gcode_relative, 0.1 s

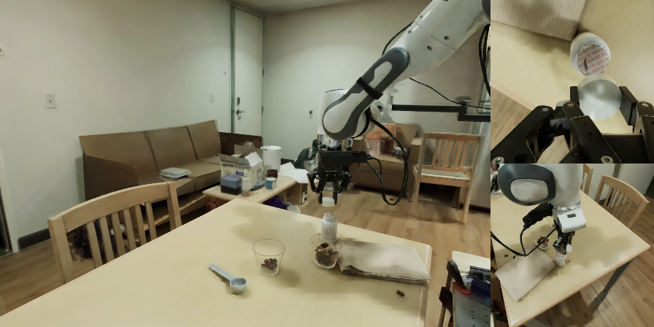R 495 -147 126, -1 0 -100, 82 58 -1, 44. Camera 226 758 471, 53 -81 -24, -84 -55 0

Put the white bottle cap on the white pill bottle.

G91 G1 X-2.0 Y2.7 Z-1.6 A0.0 B0.0 C0.0 S3.0
